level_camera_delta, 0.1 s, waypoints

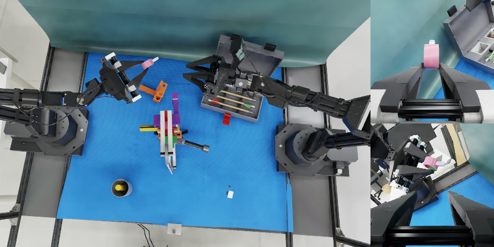R 18 717 350, -97 6 22, 22 46 86, 41. L -121 735 370, 76 20 62, 50 43 -75, 19. Camera 1047, 1 97 25, 100 -1 0

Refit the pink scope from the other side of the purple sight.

R474475543471524498501 L502482538521477511481
